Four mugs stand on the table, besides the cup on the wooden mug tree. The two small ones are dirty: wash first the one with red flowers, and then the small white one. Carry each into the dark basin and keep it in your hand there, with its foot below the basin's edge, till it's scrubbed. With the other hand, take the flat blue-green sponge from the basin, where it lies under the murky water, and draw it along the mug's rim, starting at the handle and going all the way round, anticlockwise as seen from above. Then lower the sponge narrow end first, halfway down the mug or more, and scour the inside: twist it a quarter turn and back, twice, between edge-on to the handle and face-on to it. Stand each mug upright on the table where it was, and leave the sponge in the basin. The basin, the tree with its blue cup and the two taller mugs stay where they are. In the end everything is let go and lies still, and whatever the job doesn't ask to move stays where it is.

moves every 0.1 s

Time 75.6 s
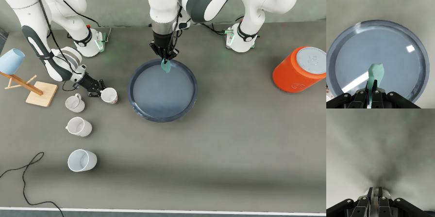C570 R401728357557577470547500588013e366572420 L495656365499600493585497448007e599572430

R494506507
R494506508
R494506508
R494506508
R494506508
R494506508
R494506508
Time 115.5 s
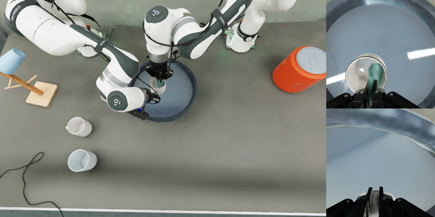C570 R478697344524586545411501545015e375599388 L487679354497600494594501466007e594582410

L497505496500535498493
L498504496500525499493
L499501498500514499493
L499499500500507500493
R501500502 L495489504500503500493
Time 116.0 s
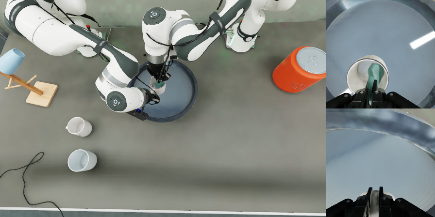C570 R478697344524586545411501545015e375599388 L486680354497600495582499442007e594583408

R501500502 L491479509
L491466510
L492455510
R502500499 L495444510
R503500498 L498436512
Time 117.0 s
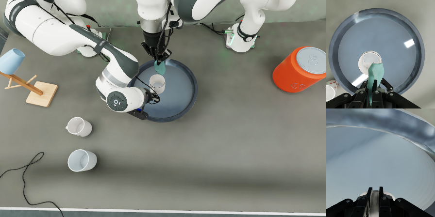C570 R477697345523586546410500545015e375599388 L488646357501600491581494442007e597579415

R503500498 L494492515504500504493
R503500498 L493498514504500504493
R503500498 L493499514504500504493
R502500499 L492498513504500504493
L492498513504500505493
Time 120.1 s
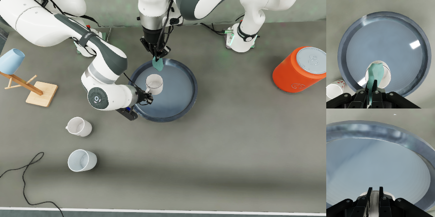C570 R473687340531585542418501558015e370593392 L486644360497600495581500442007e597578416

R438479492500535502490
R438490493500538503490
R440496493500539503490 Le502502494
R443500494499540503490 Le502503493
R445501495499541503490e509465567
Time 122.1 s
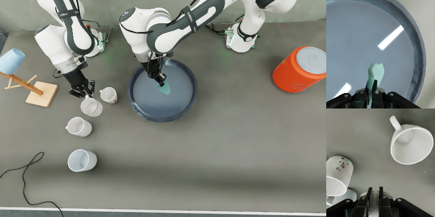C570 R394693336519586453593499536015e378567452 L490685349529592475564462433007e582593405

R455519527499524501490e495499499 L492553482488503490493
R460520526499517500490 L491549484488503492493
R465523523500510500490 L490546485489503494493
R469525518501505500490 L490541487489503495493
R470527513501503500490 L492538487490503495493
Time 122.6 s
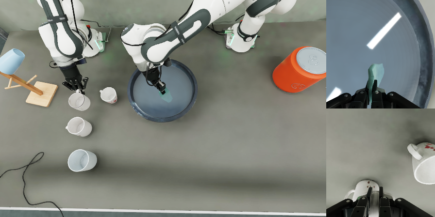C570 R376701348506586449599501512015e379567452 L491699345536587466556451434007e576600403

R474527509500502500490 L492535489490503496493
R479527506500501499490 L492532491490503497493
R483524503499502499490e515505479 L492530492491502498493
R485522501498503499490 L493528493492502498493
R487523499497505499490 L493526493493501498493
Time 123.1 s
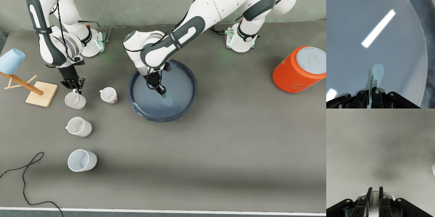C570 R365712355501587451600500502015e384569445 L492707343537584460553446434007e574603402

R488523497497508500490 L492525494493501499493
R487524495496510501490 L491524494493501499493
R487525492496512502490 L491524495493501499493
R489523489496509503490 L491524495494500499493
R492522486496507504490 L491524495494500500493
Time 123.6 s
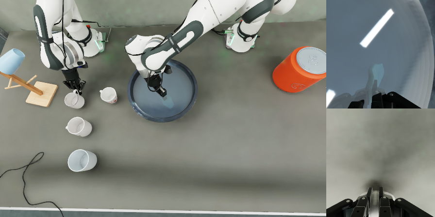C570 R360722359495588452599498486015e393573437 L493711342538583459552445435007e573605401

R497518483496504503490e555533492 L491523495494500500493
R501515481496501502490e549532496 L491521495494500500493
R504511481496499501490 L491519496494500500493
R506509481496498501490 L490516497494500500493
R508507483497497500490 L490514497494500499493
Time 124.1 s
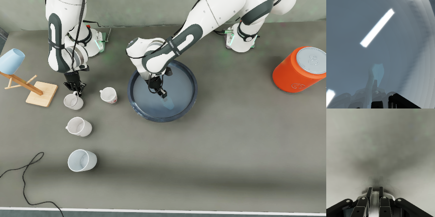C570 R356728359489587451598502481016e406582435 L493715342537583459552445435007e573606401

R509506485497497499490 L490513497494501499493
R511505486498497498490e517513501 L490512497494501499493
R511504486498498498490e514511501 L490512497494501499493
R512503487498497498490 L490512497494500500493
R512503488498496499490 L490512497494500500493
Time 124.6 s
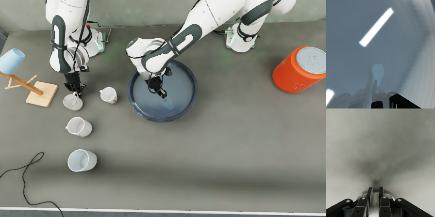C570 R355729358488586451598501479016e409584435 L493715341537583458552444435007e572607401

R513502488499496499490 L491512498496500500493
R513502489499496498490 L492509497496500500493
R514502489499496498490 L492507496496500500493
R514502489499496498490 L492506495496500500493
R514502489499496498490 L492506496496500500493
R514502489499496498490 L492506496496500500493
R514502489499496498490 L492506496496500500493
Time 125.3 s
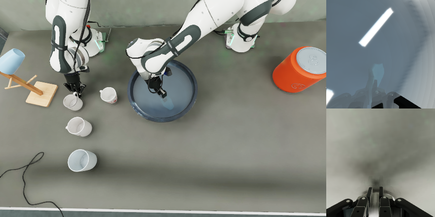C570 R355729358489586450598501480016e410585435 L493716342538582458552443436007e572607401

R513502489499496499490 L492506496496500500493
R509501491499497500490 L492506496496500500493
R505500494 L492506497
R502500496 L493505498
R502499498 L496503498
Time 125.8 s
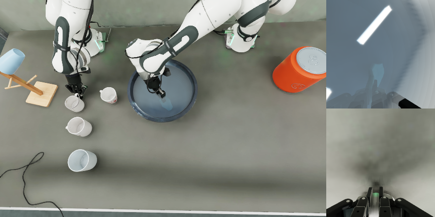C570 R358730355490586449598500482016e412586435 L491718342537581455551442437007e570609401

R502499498 L498500497
R502499498 L500499497
R502499498 L500498497
R502499498 L500498498
R502499498 L500499498
R502499498
R502499498
R502499498
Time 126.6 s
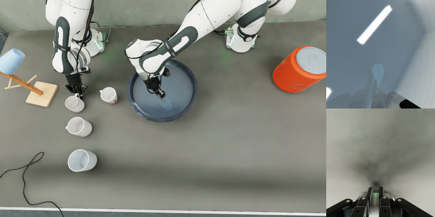C570 R358730355491586449598500482016e412586435 L491718341537581455552442438007e570609401

R502499499
hold
hold
hold
R498499500
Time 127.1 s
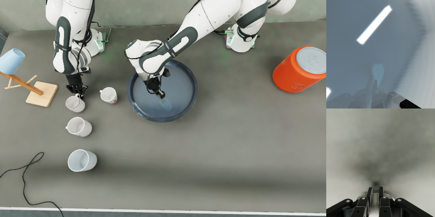C570 R359730355491586449599500483016e412586436 L491718341537581455552441438007e570610401

R498499500
R498499500
R498499500
R498499500
R498499500
R498499500500500500540 L500499501500501500540
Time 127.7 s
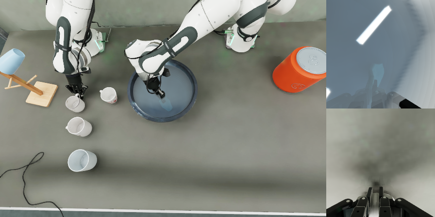C570 R359730355491586449599500483015e412586436 L491718341538581455552441438007e570610401

R498499500500500500540 L500499501500500500540
R499499500500500500540 L500500501501500500540
R499500501500500500535 L501500501501500500540
R500501501501500500524 L501500501501500500528
R501501501501500500512 L501500501501500500516
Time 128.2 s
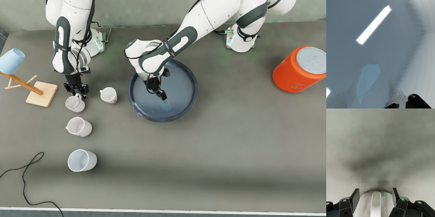C570 R358729355491585449599500483061e412586436 L491718341538581455552441438059e570610401

hold
hold
hold
hold
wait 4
R501499502 L500499501
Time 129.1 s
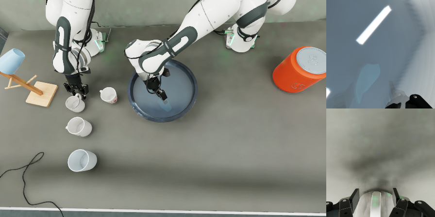C570 R358729355490586449599501483061e412586436 L491718341538581455552441438061e570610401

R501496503 L500498502
R501486505 L498494503
R503476507 L497490505
R506465511e463466531 L495485507
R511460517500499496500e449458537 L494480509
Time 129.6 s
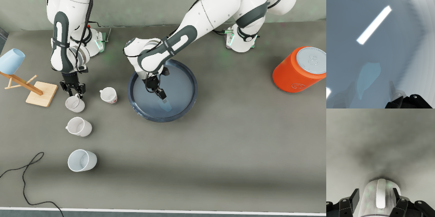C570 R356721353486584448598505482061e409583440 L489716342538581455552441438061e570609401

R513464524502499494500 L493470511
R513472529503499493500 L494461512
R511484530505499493500 L494448513
R509492529506499494500 L495438513
R506501525506499495500 L496431513
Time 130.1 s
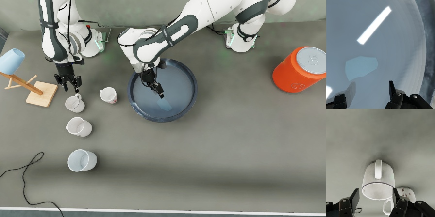C570 R358706355488583446598502482061e395573454 L486702344537581455552442437061e570606404

R505507522505499496500 L496428514
R503512519505499497500 L496428514
R501513518505500498500 L496430514
R500513517505500498500 L496438514
R500513516505500498500 L496446513
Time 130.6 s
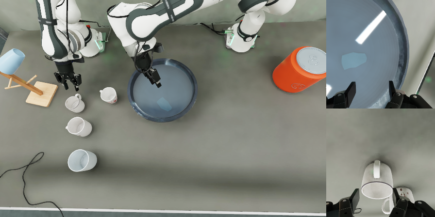C570 R359705357489583446598501482061e391571456 L484677347538581455552441438061e572599409

R501513516505499498500 L497462511
R501514516505499498500 L498475508
R501514516505499498500 L499488507
R501515516505500498500 L500494506
R501515516505500498500 L501497506
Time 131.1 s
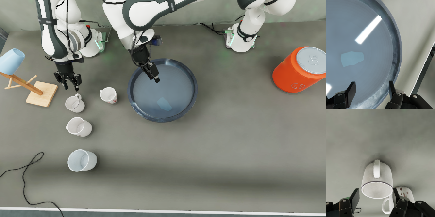C570 R359704357489583446598501482061e391571456 L483670349538581455552441438061e572597411

R501515516505500498500e485494490 L501497505
R501515516505499498500e485494490 L500497505
R501515516505499498500 L500497505
R501514515504499498500 L500497505
R502514515504499498500 L500497505
R502514515504499498500 L500497505
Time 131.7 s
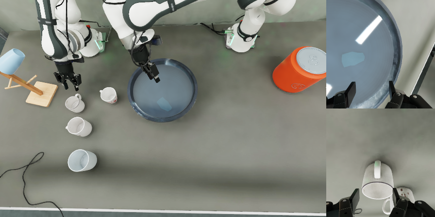C570 R359705357489584446598501482061e390571456 L483670349538581455552441438061e572597411

R502514515504499498500 L501496504
R502514515504499498500 L501496502
R502514515504499498500 L502496501
R502514515504499498500 L502496500
R502512513504498499500 L503496500
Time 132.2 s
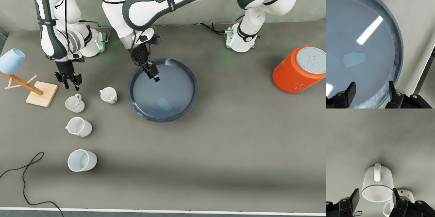C570 R359706359490585448598500481061e389570455 L483670350538581456552442437061e571597411

R501509510503498499500 L503497500
R501505505 L503497500
R500502502 L502497500
L502497500
L502497500
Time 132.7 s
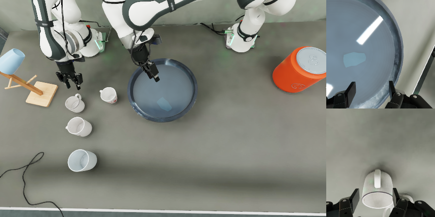C570 R359708361492586450598498481061e387569453 L483670350538581456552442437061e571597412

L502497500
L502497500
L502497500
L502498500
L502499500
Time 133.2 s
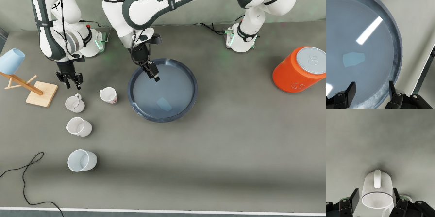C570 R359708361492586450599499483061e387569453 L483669350538581455552442438061e571597412

hold
hold
L502501501
L501501501
hold
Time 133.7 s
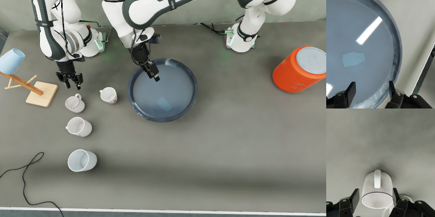C570 R359708361492586450599500483061e387569453 L483669350538581455552442438061e571597412

hold
hold
hold
hold
hold
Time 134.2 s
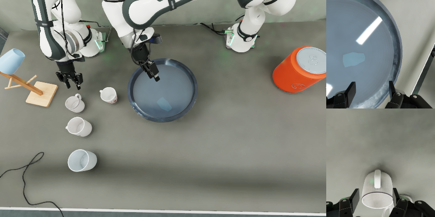C570 R359708361492586450599500483061e387569453 L483669350538581455552442437061e571597412

hold
hold
hold
hold
hold
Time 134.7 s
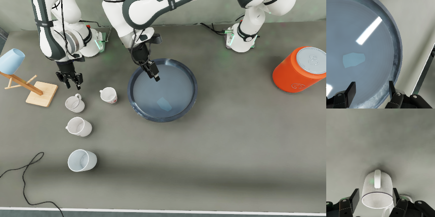C570 R359708361492586450599500483061e387569453 L483669350538581455552442437061e571597412

done
